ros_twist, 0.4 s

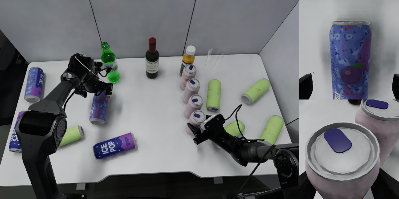R 297 -177 94, 70 52 -49, 59 -81 -1, 57. L 425 225 98, 2 0 -100, -7 -100 0, 96. Camera -3 11 870, 46 -1 -89, -2 -100 0

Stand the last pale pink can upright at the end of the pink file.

right_twist: {linear: {x: -0.004, y: -0.002, z: 0.001}, angular: {x: 0.00, y: -0.01, z: -0.01}}
right_gripper: {position: 0.080}
left_twist: {linear: {x: 0.000, y: 0.001, z: -0.027}, angular: {x: 0.00, y: 0.00, z: 0.00}}
left_gripper: {position: 0.096}
